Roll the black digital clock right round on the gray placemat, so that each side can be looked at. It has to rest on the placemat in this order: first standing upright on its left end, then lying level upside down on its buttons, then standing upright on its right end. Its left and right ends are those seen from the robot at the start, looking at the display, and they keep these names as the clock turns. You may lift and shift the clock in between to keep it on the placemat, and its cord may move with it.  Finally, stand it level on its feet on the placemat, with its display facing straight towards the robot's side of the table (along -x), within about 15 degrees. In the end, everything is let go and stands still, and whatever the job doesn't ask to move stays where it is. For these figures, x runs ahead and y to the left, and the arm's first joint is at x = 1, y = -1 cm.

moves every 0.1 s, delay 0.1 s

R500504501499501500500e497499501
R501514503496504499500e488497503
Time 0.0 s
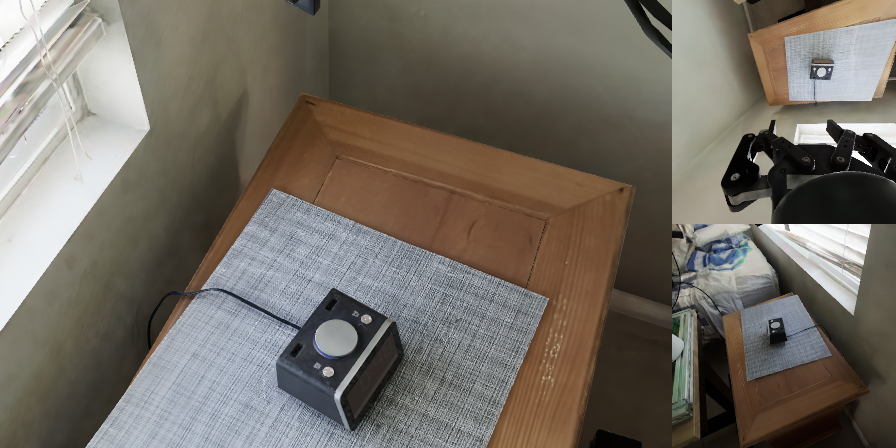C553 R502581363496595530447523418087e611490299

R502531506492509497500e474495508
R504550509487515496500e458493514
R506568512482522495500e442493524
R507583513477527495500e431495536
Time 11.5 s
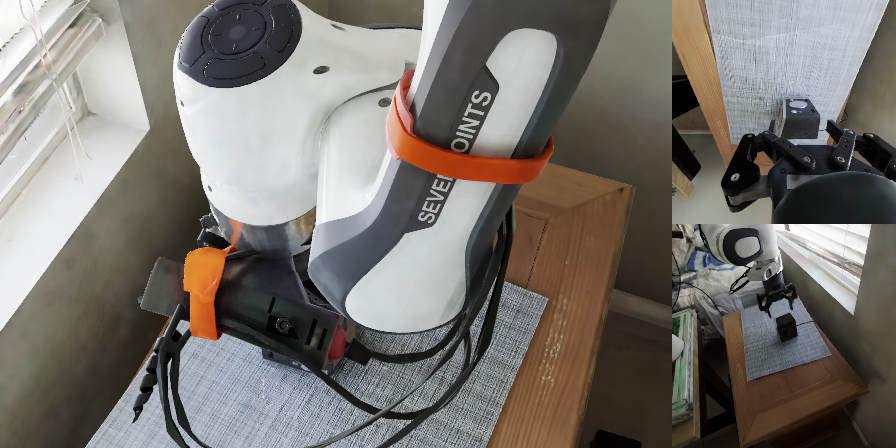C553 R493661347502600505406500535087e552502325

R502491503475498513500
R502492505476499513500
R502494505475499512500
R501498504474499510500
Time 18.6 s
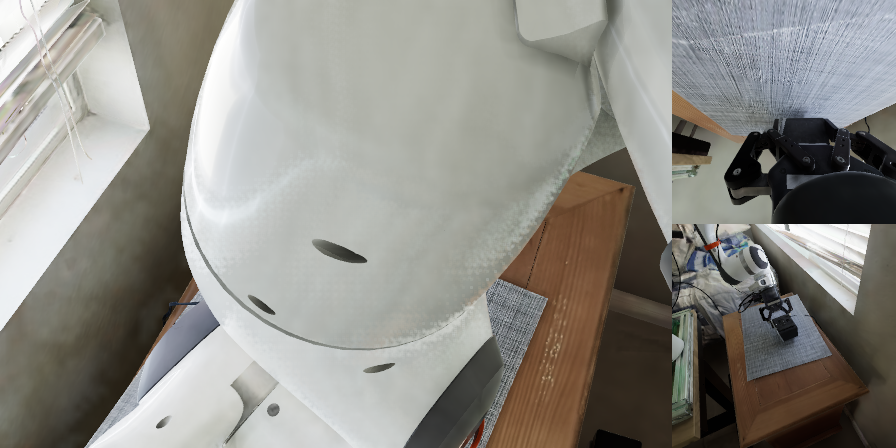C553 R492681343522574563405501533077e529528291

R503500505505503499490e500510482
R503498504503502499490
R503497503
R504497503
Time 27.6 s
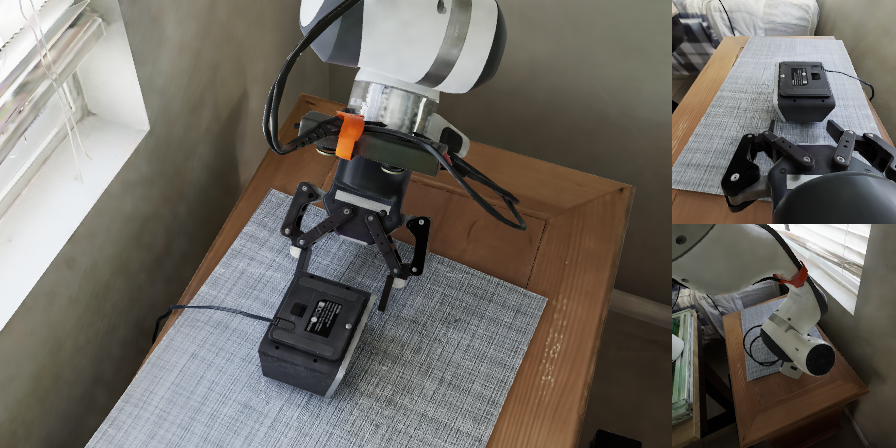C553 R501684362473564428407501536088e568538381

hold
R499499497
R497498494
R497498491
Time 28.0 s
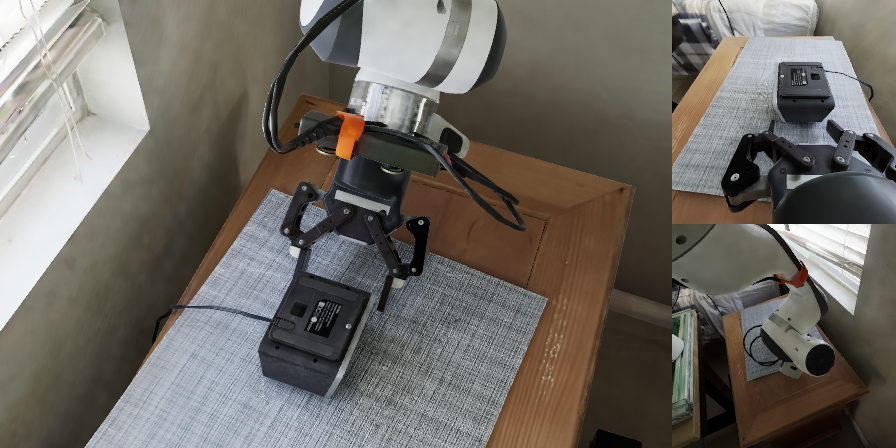C553 R501684362472564428407500536088e568538381

R496498489
R497497487
R497496486
R499496490
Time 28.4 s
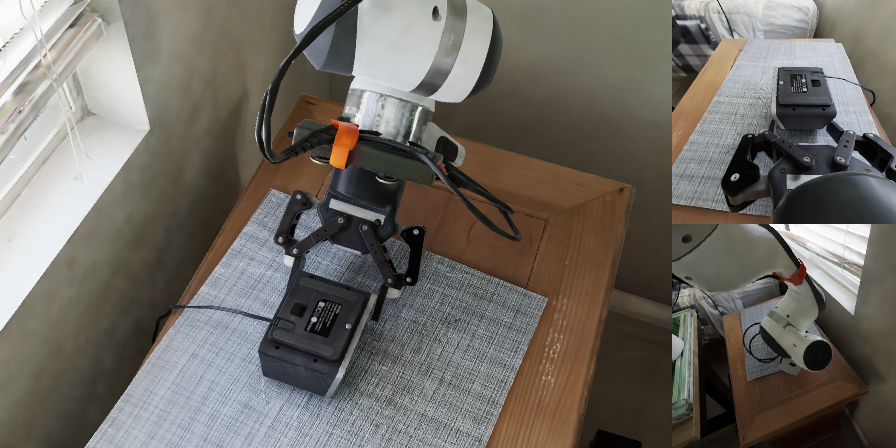C553 R499684358472564428407500536088e568537381

R500496495
R501496499
R502496501
R502497502501500500460
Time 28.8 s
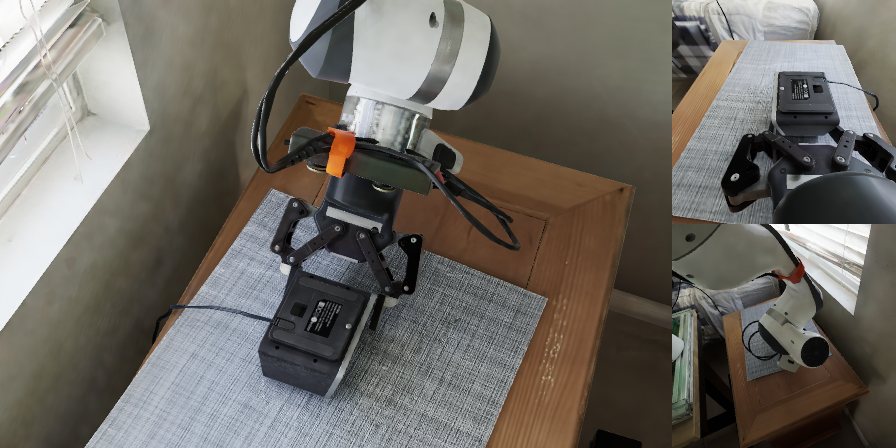C553 R499684357472564428407500536088e567537380

R502497502501500500460
R502496502501500500460
R502494501500500500460
R502487502506500497460
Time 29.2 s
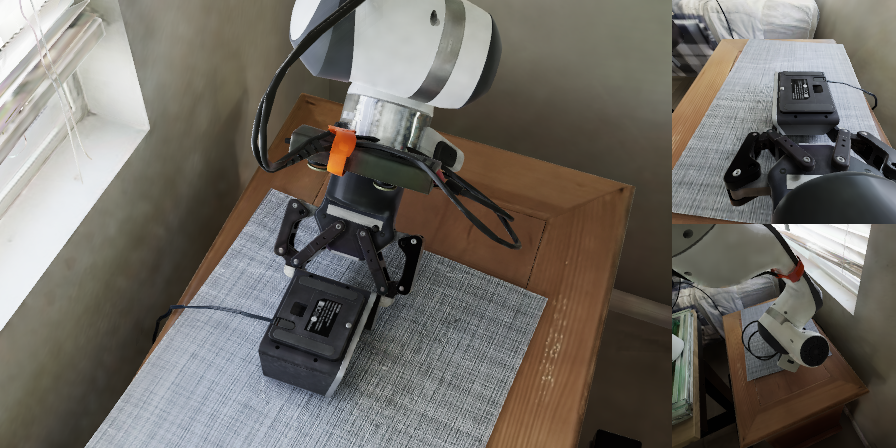C553 R499683357472565429407500536079e567536380

R502479502512500494460
R502472502517499490490
R502465499521499486490
R502463498522499484490
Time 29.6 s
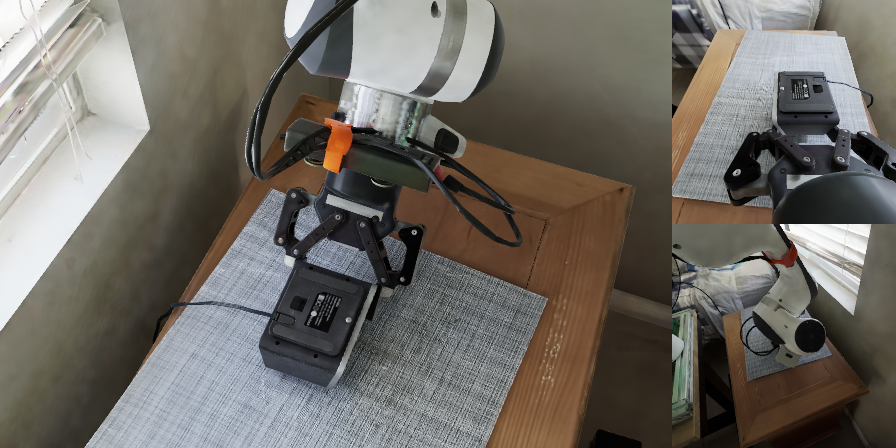C553 R499680359475574437407500536079e565529375

R504464499523498483490
R507468501524498483490
R508471503524498483490
R507475503525498484490
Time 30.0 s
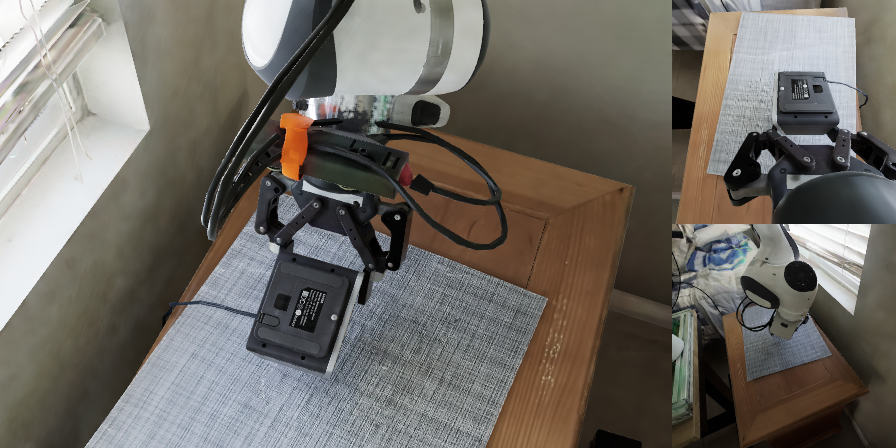C553 R498671358488589456407505535079e559514358

R505477503525498485490
R503480502525498487490
R502482502525498488490
R502485502526498489490
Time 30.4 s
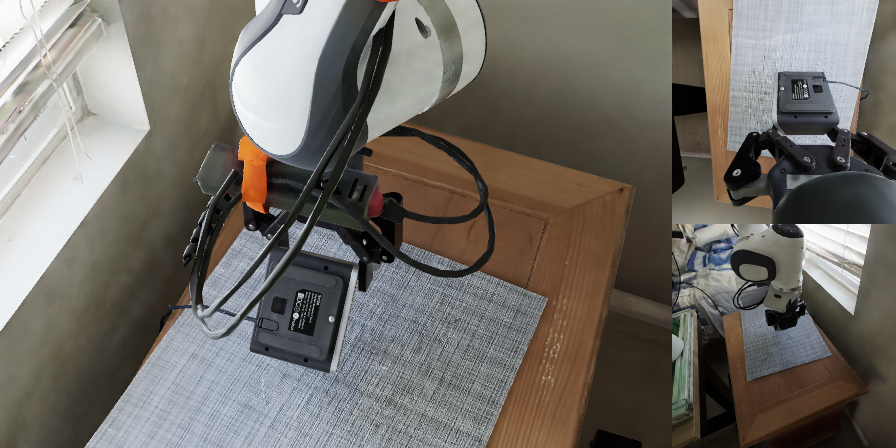C553 R498665359502598479407509534079e554506342

R501488502526498491490
R500492501526499492490
R499494501526499493490
R499497502527499494490
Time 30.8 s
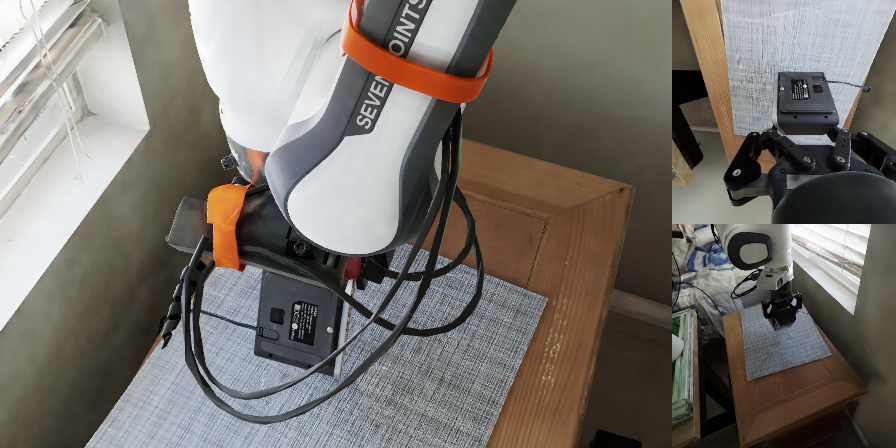C553 R498662358512599505406509534079e551503328

R498499503528499495490
R499503504528499495490
R499506505529499494490
R498509508528499493490
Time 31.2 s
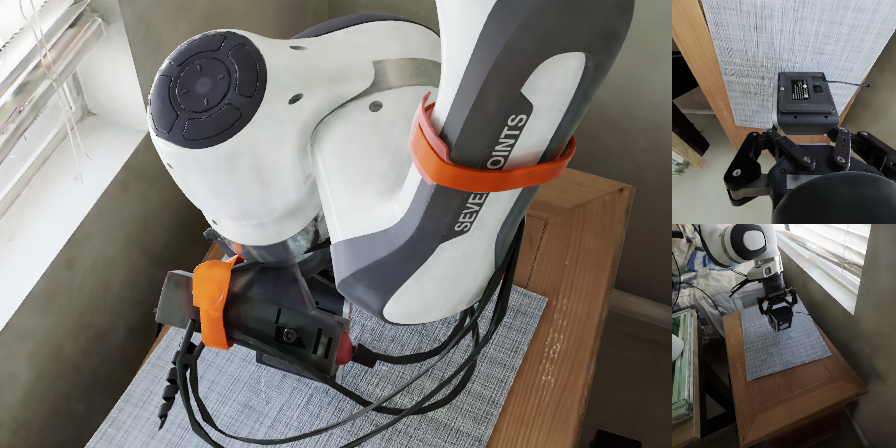C553 R499661354516593533406504535079e547504314

R495510511527499493490
R491508514522499495490
R489507517520499496490
R489506518519499496490
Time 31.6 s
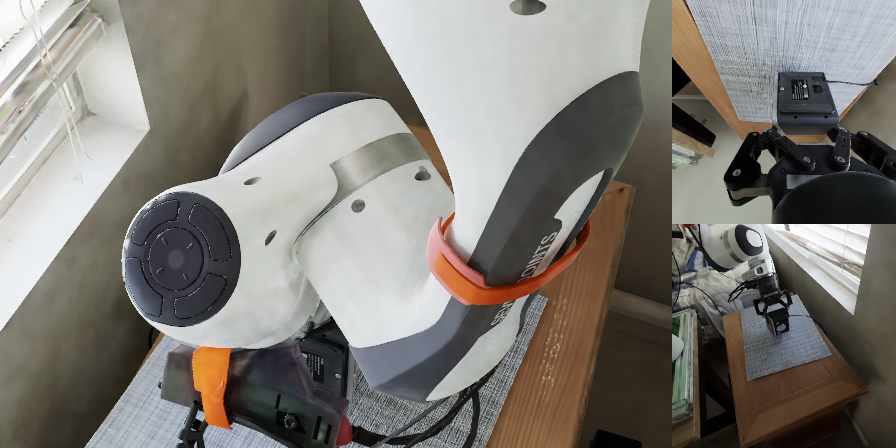C553 R500663352520585548407502535079e543507305

R490503518516499496490
R490502517512498497490
R490500517509498498490
R491499517508498499490
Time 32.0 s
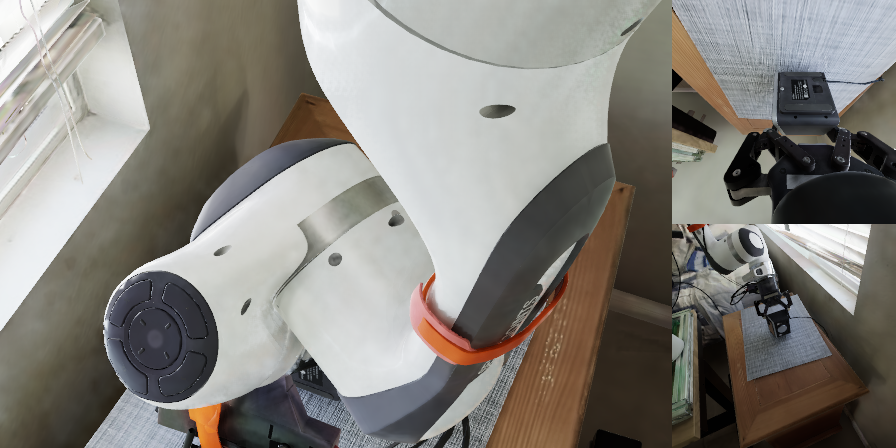C553 R499665352523580556407502536079e540511300

R492498517507498499490
R492498516507498499490
R493499512505499499490
R495500507503499499490
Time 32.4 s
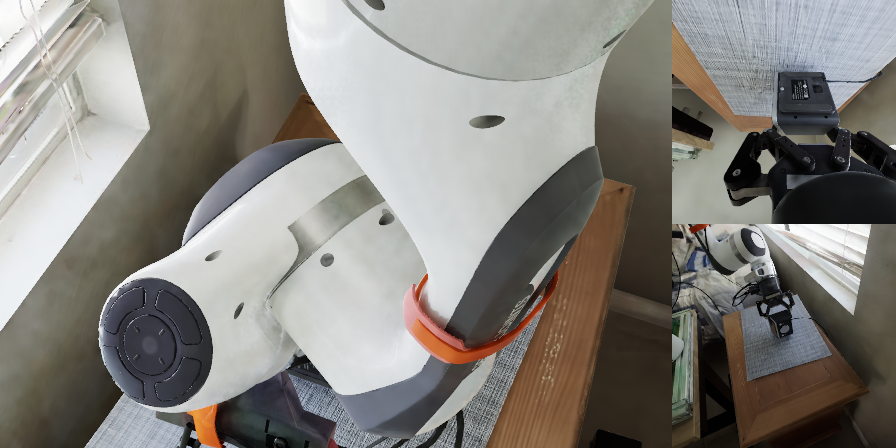C553 R498664355523578559406501535079e539512299

R497501503
hold
hold
hold
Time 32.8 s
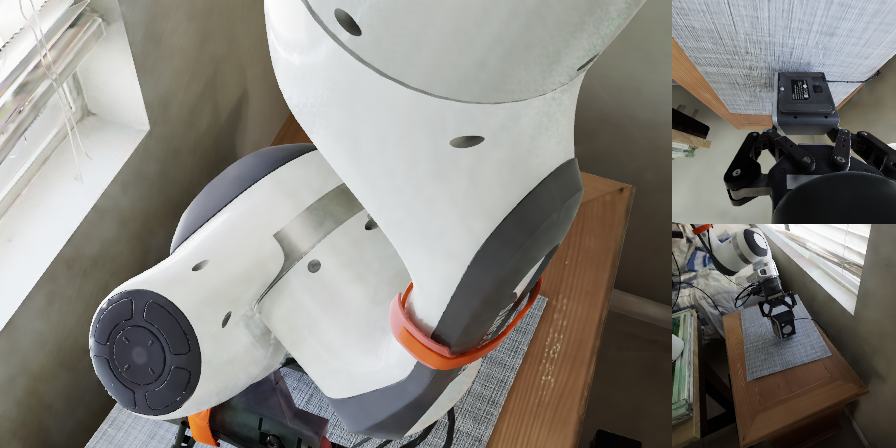C553 R497665356523576561406500535079e538514299

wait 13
R501502499
R501506500
R501509500500500501490
R500512500
R499512500
R498511500e493510491
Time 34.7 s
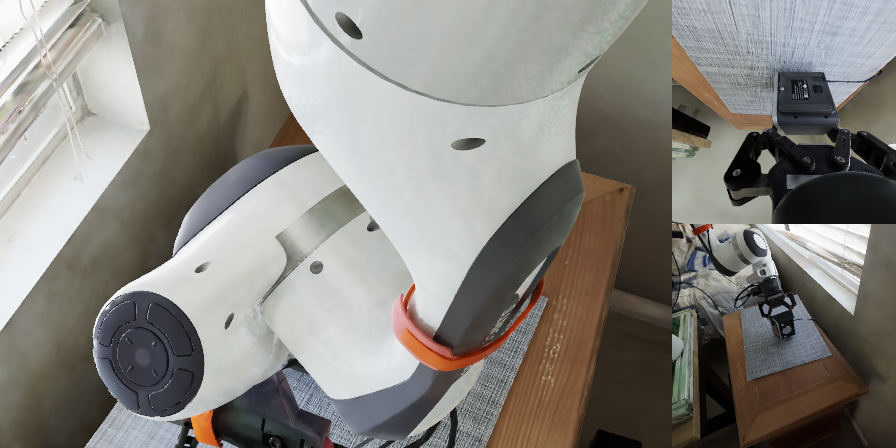C553 R498665356523576561406501535079e537514298

R498510500500499501514e494510489
R499509500500499501509
R500509499500500501509
R500509498
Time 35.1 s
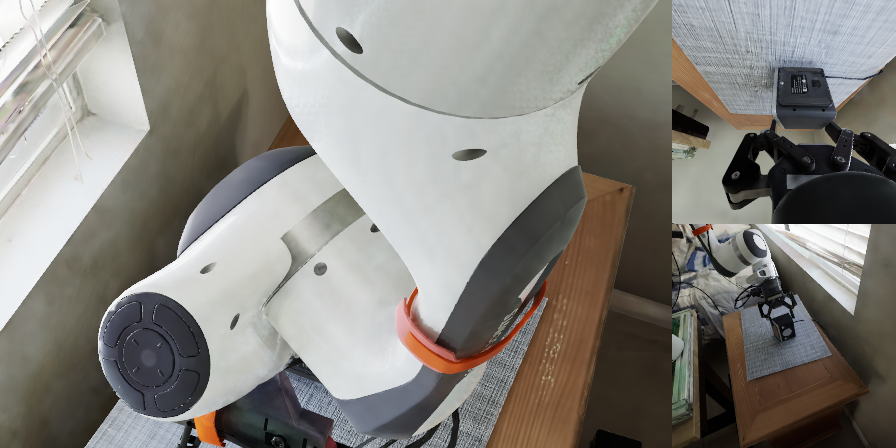C553 R498665357522576561406500534086e537514298

R500501497496500502500
R499493496493500503500
R498484497486500507500e521476517
R497477497480500509500e532466531
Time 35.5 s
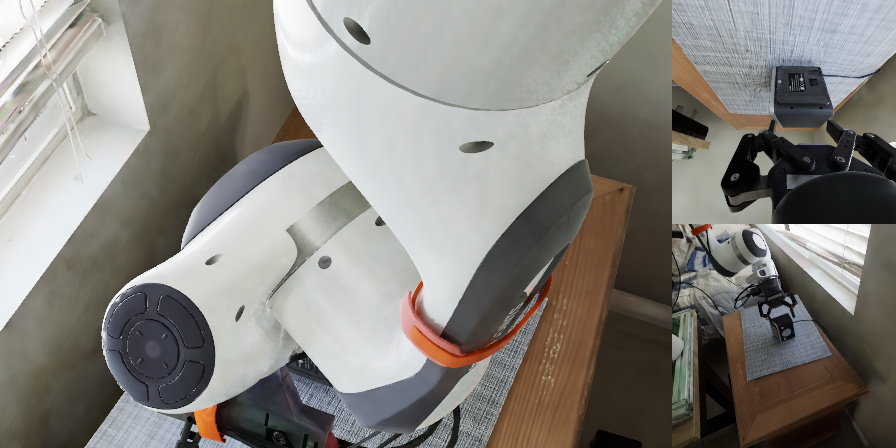C553 R497664357521577560406499534088e539512299

R499480499475500511500
R501485501473500512500
R502491501472500512500
R501496498472499513500
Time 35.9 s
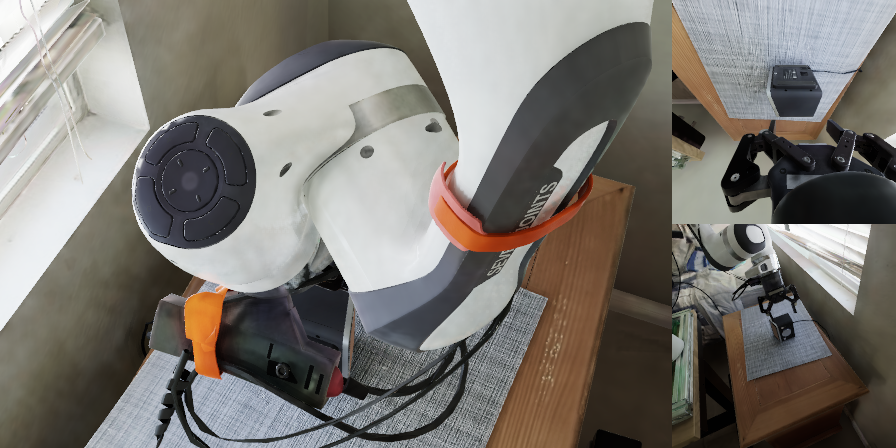C553 R497659359512592538407497535088e547504310

R499499495473498513500
R498499495474498513500
R497499496474498513500
R497499498475498512500
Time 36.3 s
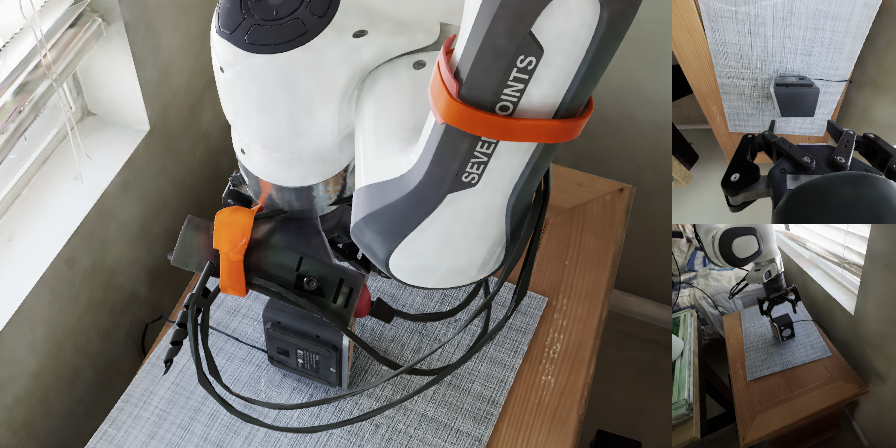C553 R497658358502599515407497536088e554501323

R497499500475498512500
R496500501474498512500
R497501500473499511500
R495503499472499510500
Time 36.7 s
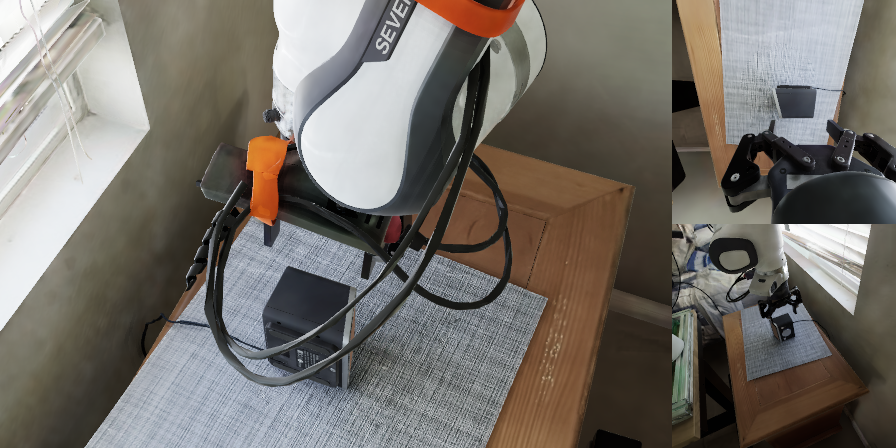C553 R498657358492599490407496535088e561500336

R489505498472500510500
R485506496471500511500
R482507495470501511500
R481506496470501511500
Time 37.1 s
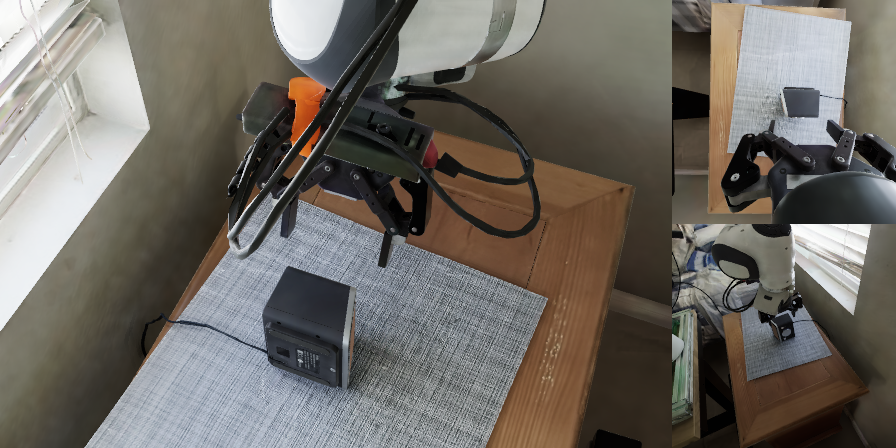C553 R501656358486593465406499534088e569502348

R480506498471502511500
R479505499472503511500
R478504499474503510500
R478504499477503510500
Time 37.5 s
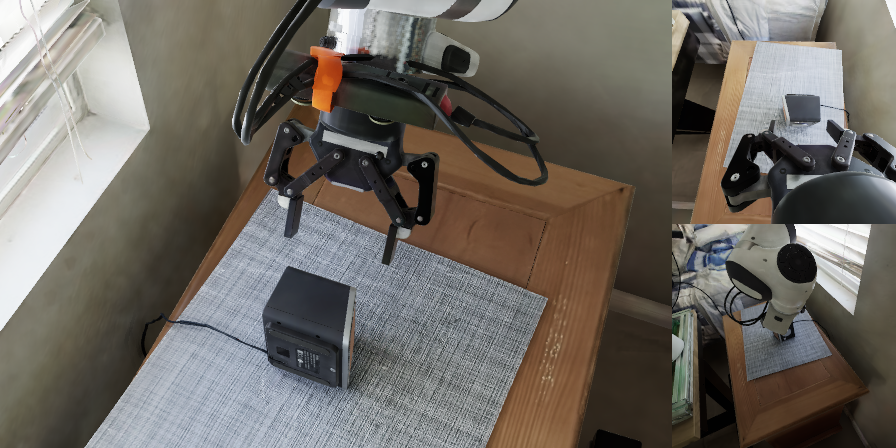C553 R501657358481580443406501533088e573508360

R479504500483504508500
R481504500489504506500
R482503499493504505500
R483501499495503504500
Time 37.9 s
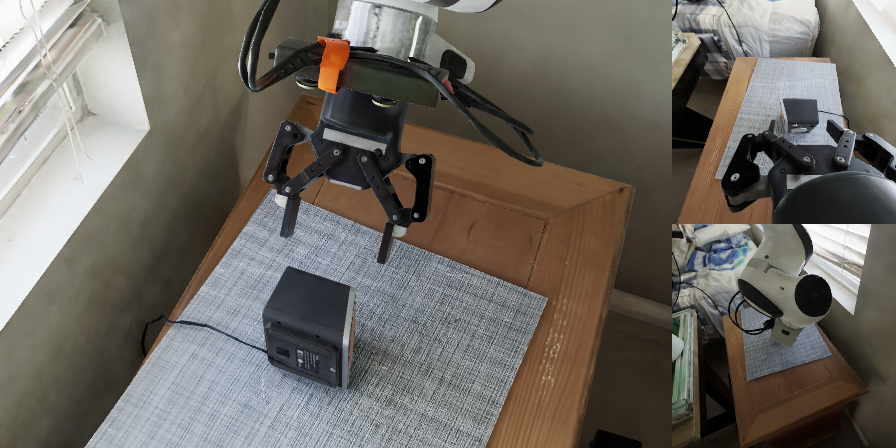C553 R500657358477571433406502534088e575514368

R485500499496503503500
R485500499496503503500
R488501500497503503500
R492502500497502502500
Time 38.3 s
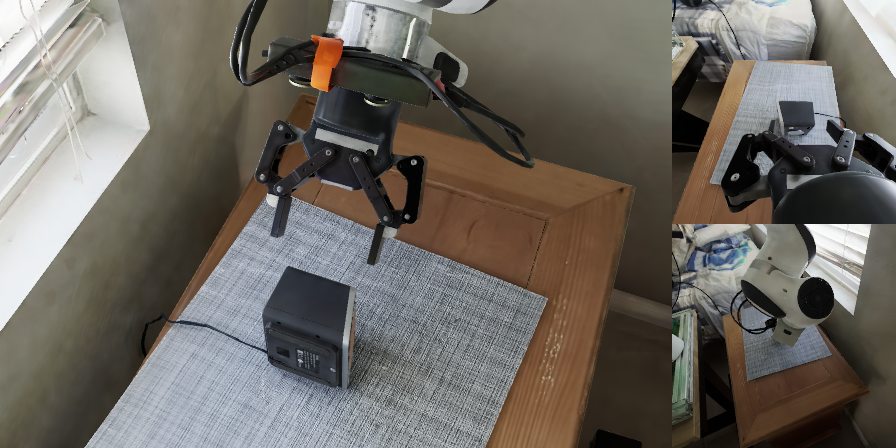C553 R497657358475568432406501535088e575516369

R497502501
hold
hold
hold
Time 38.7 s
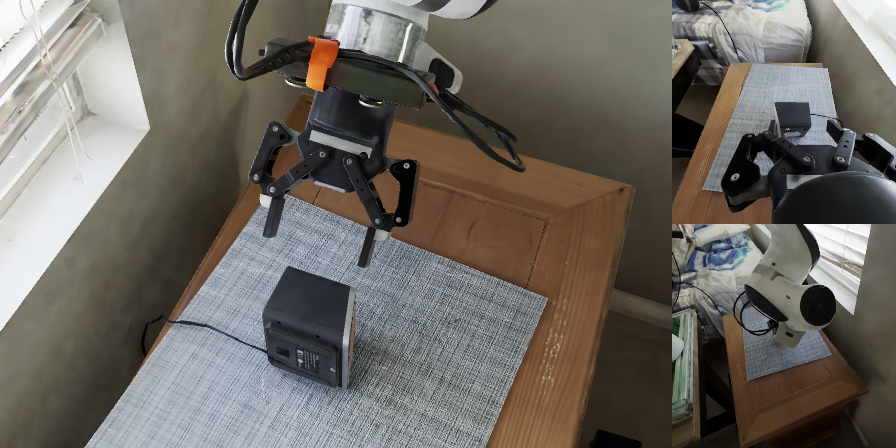C553 R496658358473567431407500537088e575518371

R501498499
R501499499
hold
R502499500
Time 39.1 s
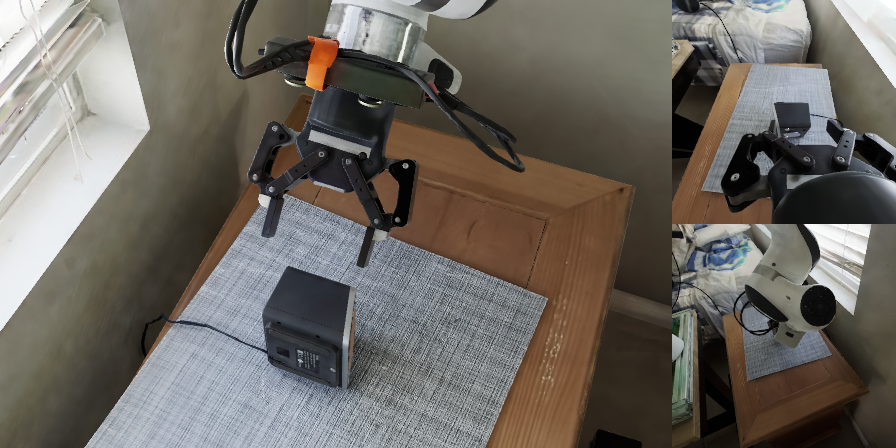C553 R495658358473566430407500536088e575518371

R502499500
R502499500
R502499500
R502499500
R502499500
R502499500
R502499500
R502500499
R502500499
R502500499
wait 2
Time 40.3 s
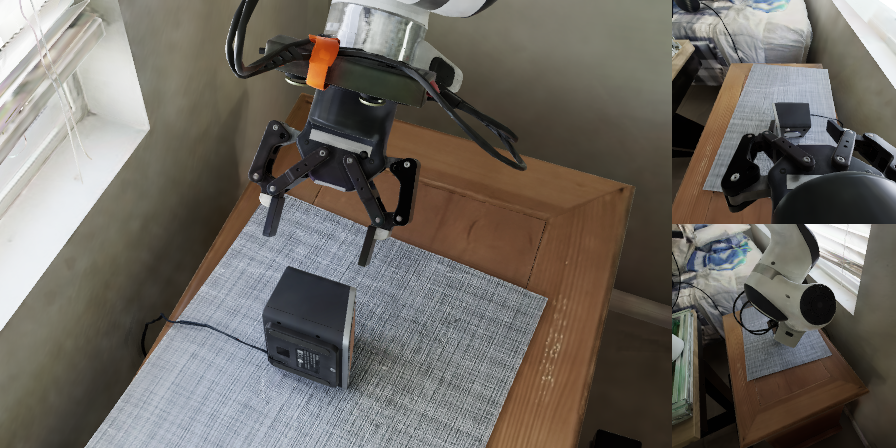C553 R496657358473567430407500536088e575517370

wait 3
R504501500
R508501499501502500500
R506505497
R502509496
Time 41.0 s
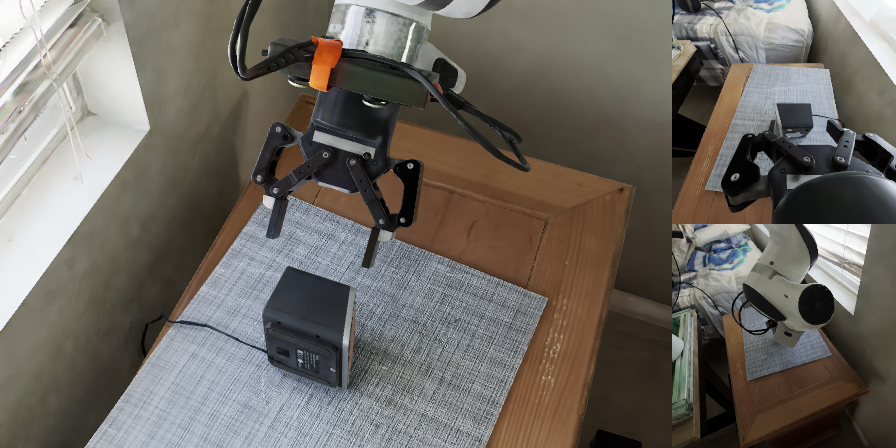C553 R497657357474567430407501536088e575517370

R498515495
R495519494
R494524491
R493527488
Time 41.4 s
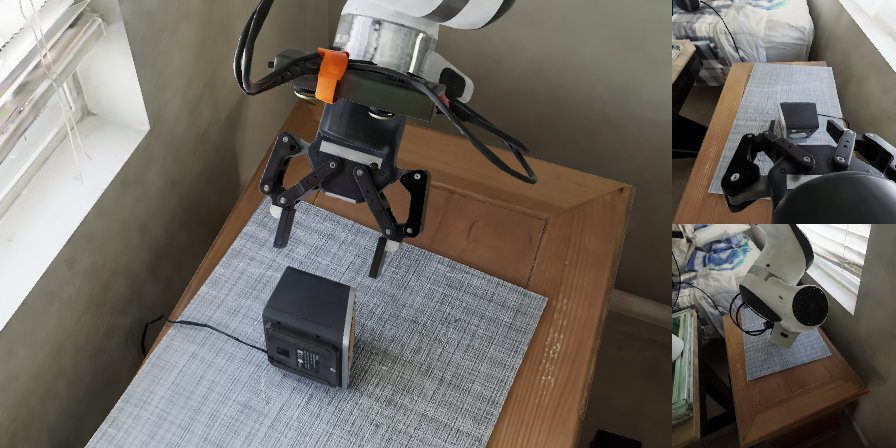C553 R498660355474568431407502537088e575518370

R494528487
R495528487
R496522492
R495517496
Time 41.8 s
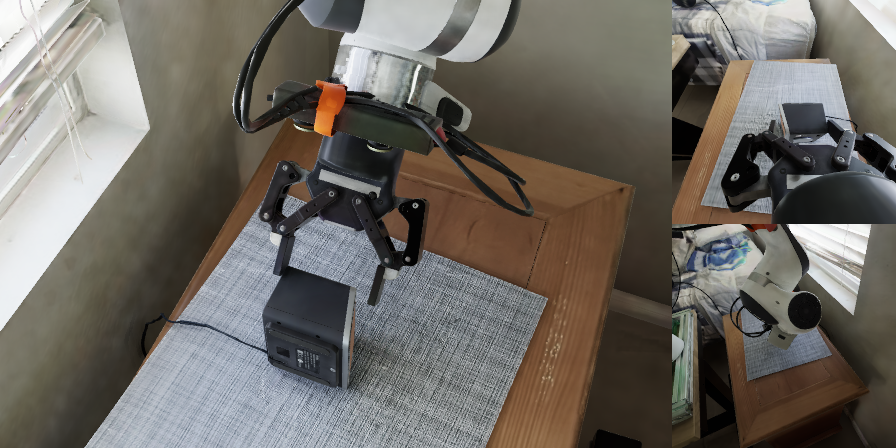C553 R498665352474568431407502537088e573520372

R495512500
R495510501
R495508502500500502460
R494507502500500502460
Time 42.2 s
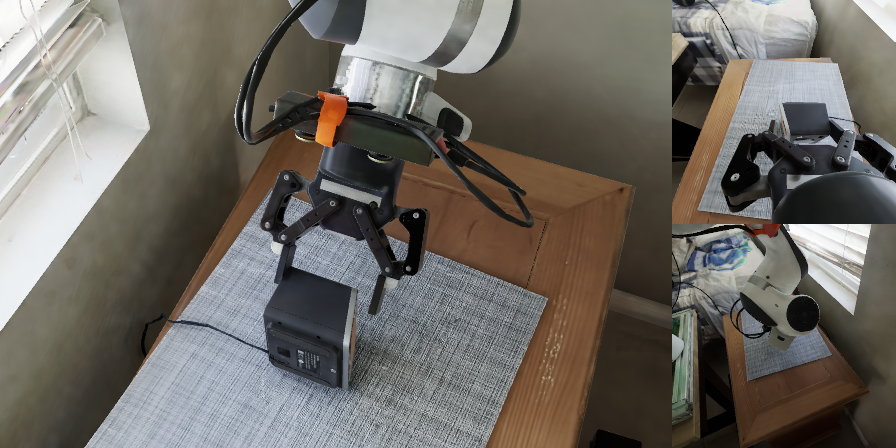C553 R498666351474568431407502537085e573521373

R495505502500500502460
R495503501500500502460
R494497500507500498460
R493490499513500495460
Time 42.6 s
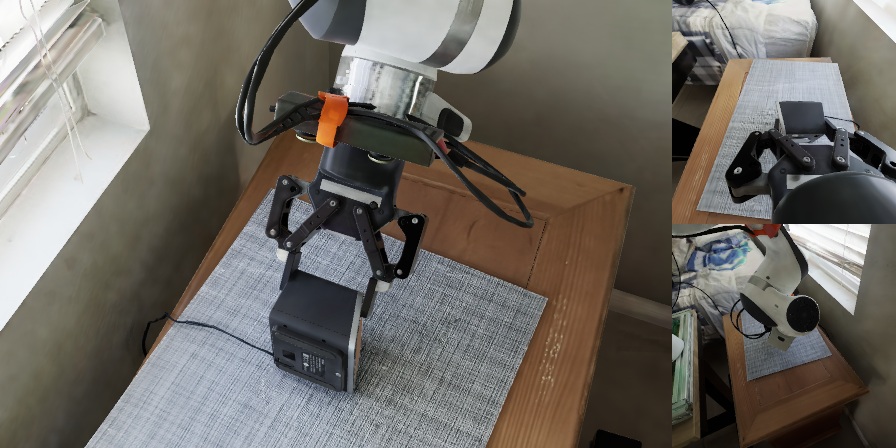C553 R498666351474568431407501537074e572520371

R493486498520500492490
R493483496524499489490
R495481494526499487490
R498481494526499486490
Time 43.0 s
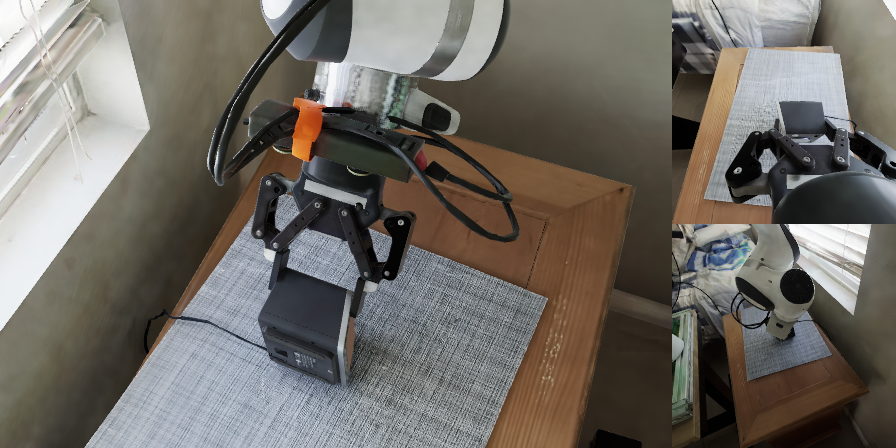C553 R495665350478579443407502537074e568515365

R502484497527498486490
R504487499527498486490
R503490500527498487490
R502492499526499488490
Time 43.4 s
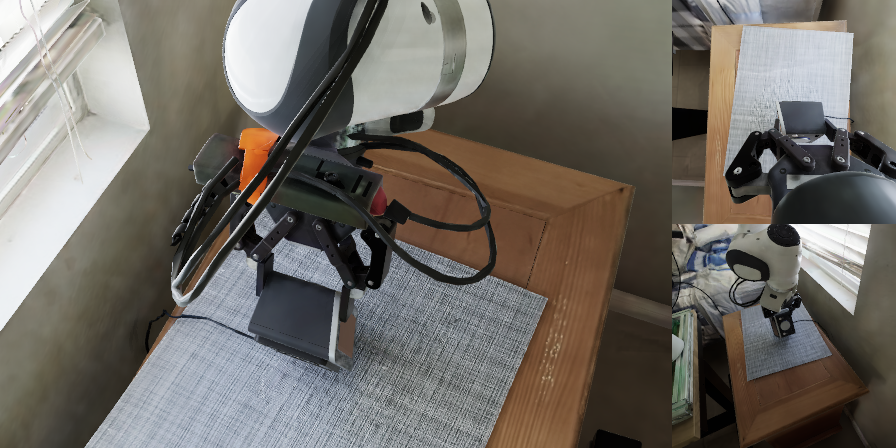C553 R494662348492593465407505536074e560506348

R500495499526499489490
R499498498526499490490
R499502498526498491490
R498505498526498492490
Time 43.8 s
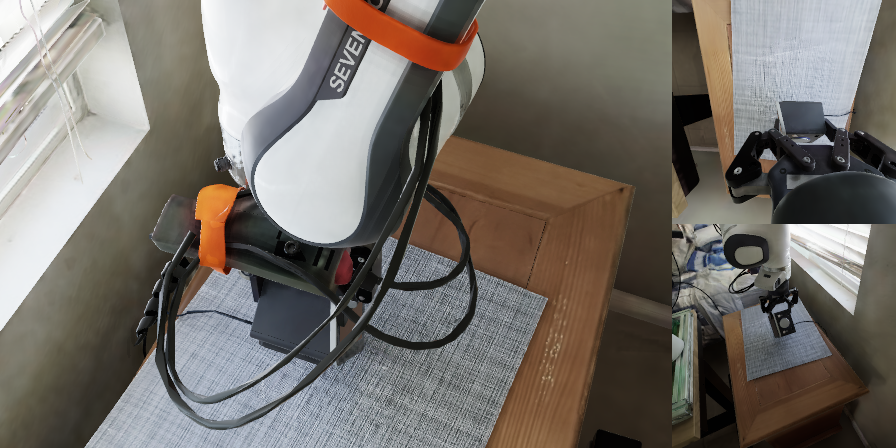C553 R494661347505599490407508536074e555503334

R498509498526498494490
R497512499526498494490
R497516500526499494490
R497520501526499493490
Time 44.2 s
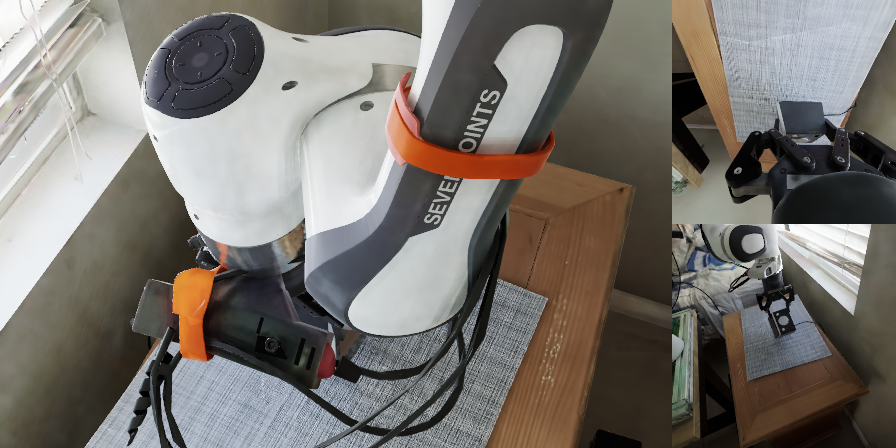C553 R494662345512598517407505535074e549503321

R495523504527499492490
R493524506527498493490
R492520508521498495490
R492519509518498495490
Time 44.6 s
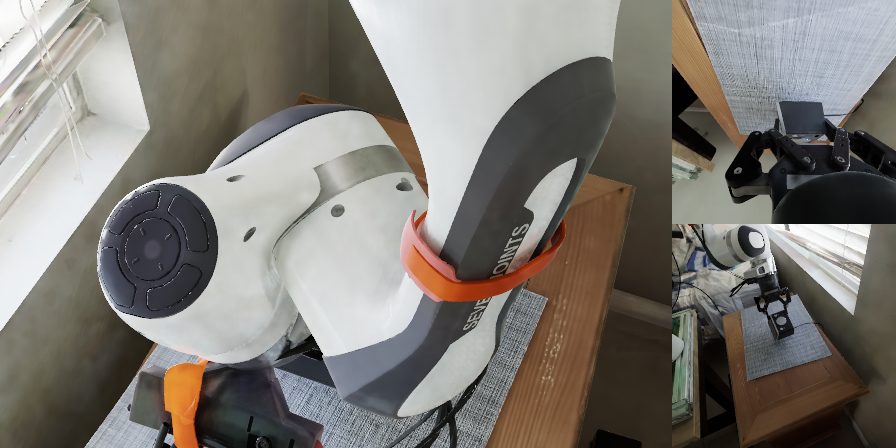C553 R494667343518589542407502536074e541509309

R494516511516498496490
R494515511515498496490
R495514509514498496490
R495514508513498496490e483526471
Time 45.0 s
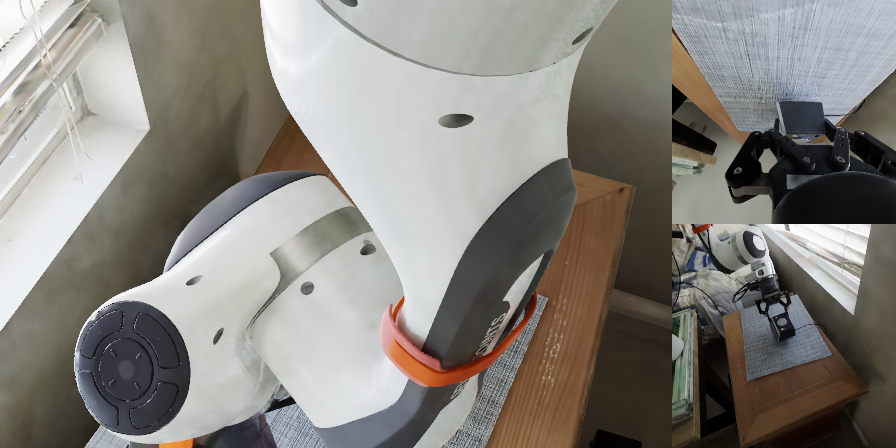C553 R494670344521583551407501537074e537514302

R495514507513497496490e483528468
R496513507512498496490
R497511505509498496490
R497509505507499497490
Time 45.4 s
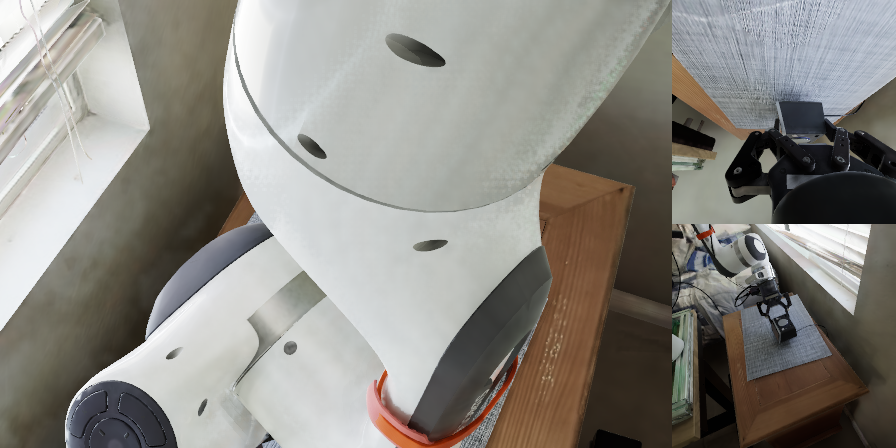C553 R493672344522577559406500535074e534518296

R498506506504500498490
R499505506503500498490
R499504506503500498490
R500504505503499498490
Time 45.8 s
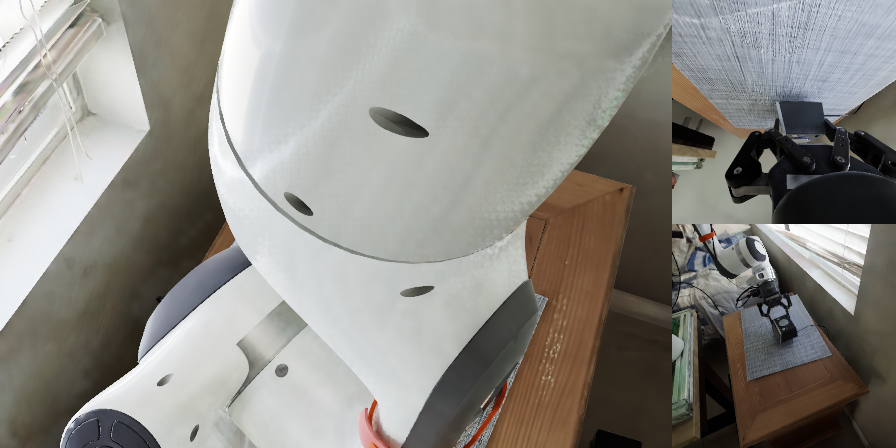C553 R493673344523576561406500535074e533521294

R500505503
R500504502
R499502501
hold
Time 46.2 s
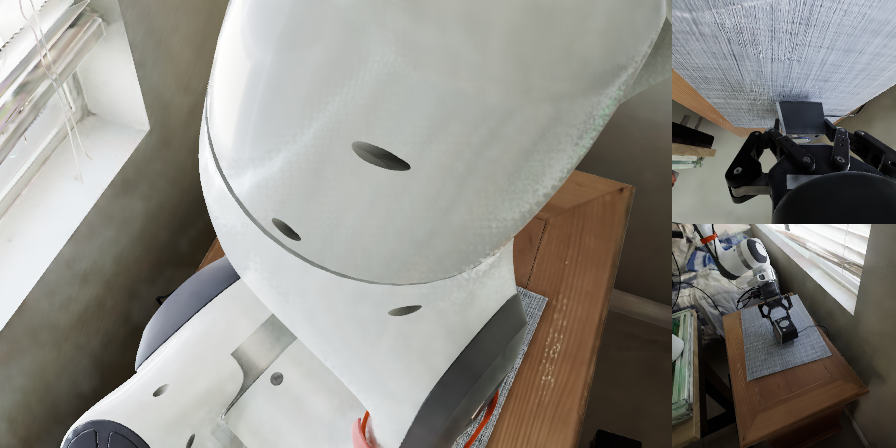C553 R493674345524574563406500535074e532522293

hold
hold
hold
hold
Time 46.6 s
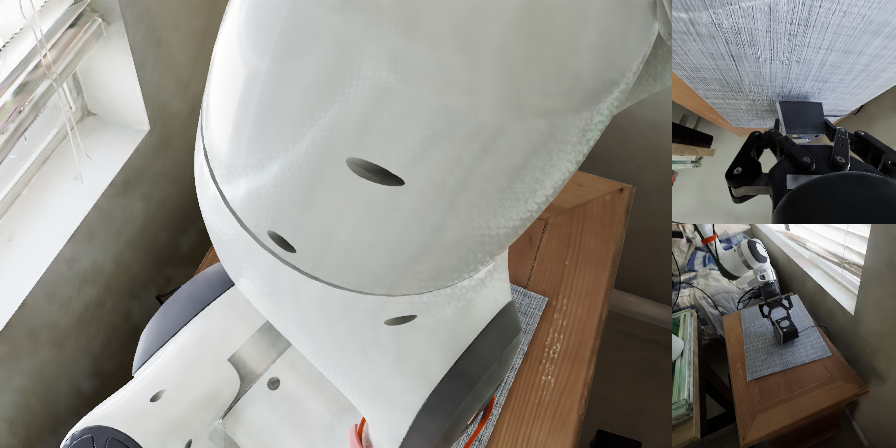C553 R493675345523574563406500534074e532523293

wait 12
R501503499499500499490
R501507499498500498490
R501507499
R501507499
R501507499498500498514
R501507499498500498514
R502507499498500498514e498506493
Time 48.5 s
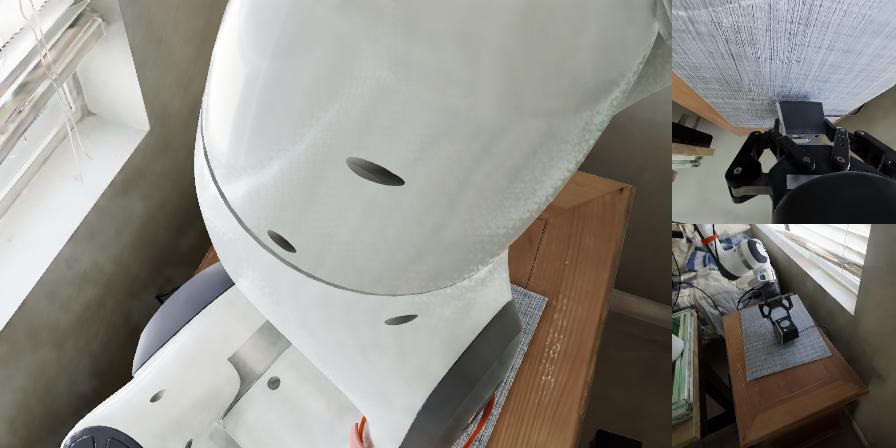C553 R493675346523574564406501534080e531523293

R502506499498500498507e498507491
R500497495
R496487493
R495475491498500502500
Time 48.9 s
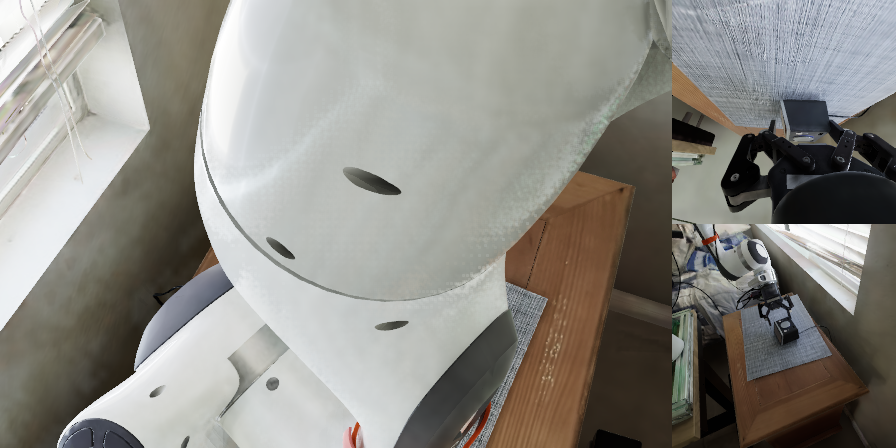C553 R494675345526574562406504534088e532523292

R495463490495500503500
R498452493489500505500
R503444496484501506500
R507446499482501507500
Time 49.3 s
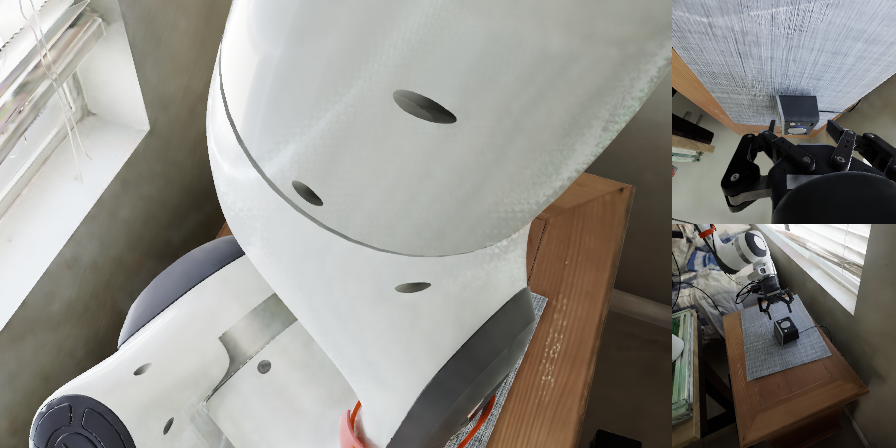C553 R490668343523577559406503533088e536517294

R509451501481501507500
R510466499486501506500
R510479496490501504500
R508490493494501503500
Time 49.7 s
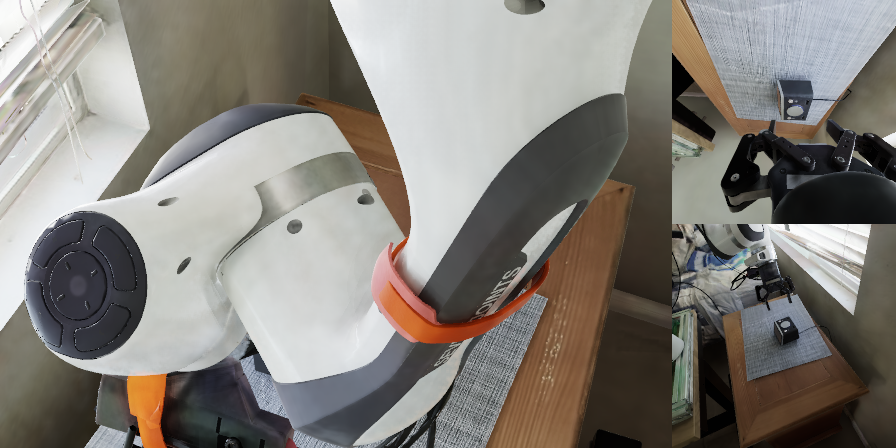C553 R491656345520586547406503533088e546505303

R506497492496500502500
R504499493497500502500
R503499494
R502497496
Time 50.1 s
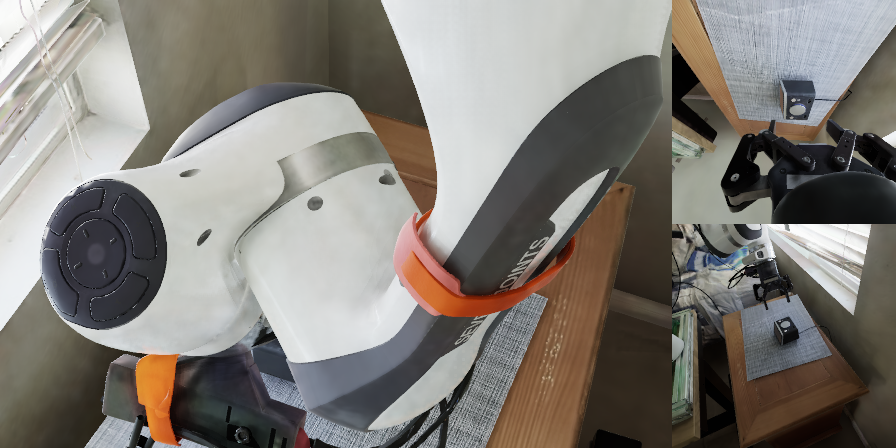C553 R492655345519587545406503533088e548503304

R501496497
R500497499
R500498500
hold
